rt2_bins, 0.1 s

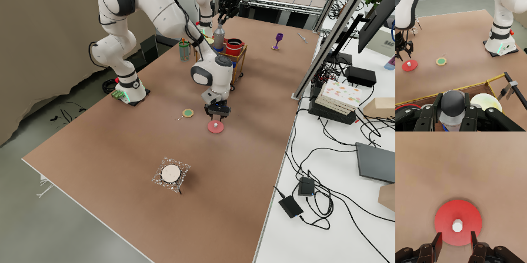R 608 -504 77, 0 1 -100, -96 -28 0, 45. L 396 -41 387, -20 -74 -64, -97 25 1, 34. Camera 825 -1088 780, -30 52 -80, 87 49 -1

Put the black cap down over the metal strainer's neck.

0 128 128 128 128 128 128 127 128 128 127 135 126 128 254
